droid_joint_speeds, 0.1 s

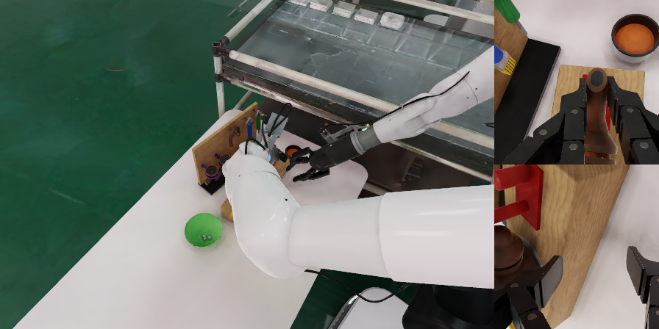R joints 51 -50 -81 78 -28 10 87, 439 -84 55, 57 47 -67, -61 -30 -73, 50. L joints -79 71 78 -51 75 35 -22, 515 -71 131, 29 -65 -70, -94 -31 -10, 16. Camera 135 486 928, 40 -46 -79, -75 -66 0

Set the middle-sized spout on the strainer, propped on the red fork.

[0.00, 0.00, 0.00, 0.00, 0.00, 0.00, 0.00, 0.46, 0.01, -0.01, -0.01, -0.04, 0.06, -0.01, -0.06, 0.88]
